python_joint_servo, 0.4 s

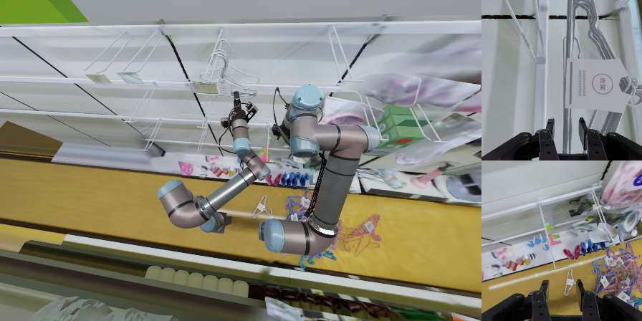R joints 92 -86 43 -57 -91 -161, 454 -133 1304, 17 0 -99, -28 -96 -5, 41. L joints 44 -85 88 -184 -32 -267, 649 121 1373, 98 20 2, -2 -2 100, 36. Camera 81 2 1898, 37 10 -92, 11 -99 -6
right.servo_j([1.604, -1.507, 0.759, -0.998, -1.585, -2.818])
right.gripper.move(0.041)
left.servo_j([0.774, -1.492, 1.529, -3.215, -0.564, -4.656])
left.gripper.move(0.036)

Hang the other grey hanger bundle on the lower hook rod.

left.servo_j([0.684, -1.571, 1.558, -3.178, -0.474, -4.645])
left.gripper.move(0.037)
